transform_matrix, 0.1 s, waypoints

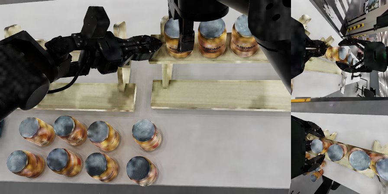R 567 -128 190, -4 17 -99, -97 -22 1, 73. L 563 -66 151, 38 -75 -54, -90 -44 -1, 0. Camera 158 -192 853, 35 19 -92, 4 -98 -19
right matrix: 0.220 -0.974 -0.044 0.567 -0.960 -0.225 0.166 -0.128 -0.172 0.005 -0.985 0.190; gripper: 0.073
left matrix: 0.234 -0.897 0.376 0.563 -0.492 -0.443 -0.750 -0.066 0.839 -0.010 -0.544 0.151; gripper: 0.000

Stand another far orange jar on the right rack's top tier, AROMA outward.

right matrix: 0.227 -0.973 -0.039 0.567 -0.959 -0.231 0.166 -0.131 -0.171 0.000 -0.985 0.217
left matrix: 0.261 -0.891 0.371 0.557 -0.509 -0.454 -0.731 -0.060 0.820 0.002 -0.572 0.139
